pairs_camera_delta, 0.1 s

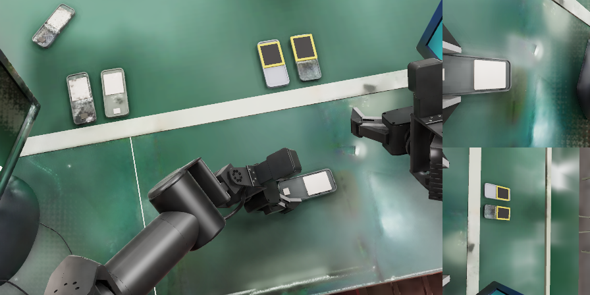R 272 -72 957, -16 -45 88, 98 -21 7, 106. L 136 85 1152, 68 7 73, 27 90 -34, 49. Camera 1131, 0 -35 -94

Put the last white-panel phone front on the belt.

R: position x=+0 y=+0 z=+0 rotation rx=-0.1 ry=+0.0 rz=+0.0 grip=+1 | L: position x=+0 y=-2 z=-10 grip=-14
